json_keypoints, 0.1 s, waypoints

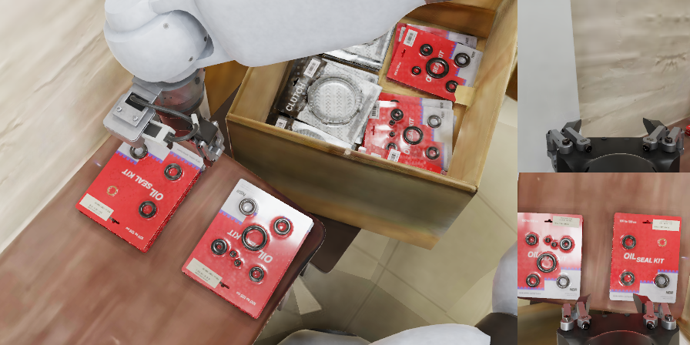R 451 -76 116, -1 3 -100, 91 41 1, 63. L 421 341 152, 94 -23 -27, -24 -97 1, 90. Camera 148 32 857, 28 -22 -94, -61 -79 0
{"right": {"points": [452.4, -79.9, 236.1, 413.6, -92.8, 115.9, 489.1, -58.7, 116.4]}, "left": {"points": [308.2, 368.5, 184.0, 407.6, 287.5, 152.7, 433.5, 394.2, 151.2]}}

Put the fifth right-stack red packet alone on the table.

{"right": {"points": [440.7, -223.5, 253.4, 402.1, -226.7, 132.4, 485.3, -217.8, 134.5]}}
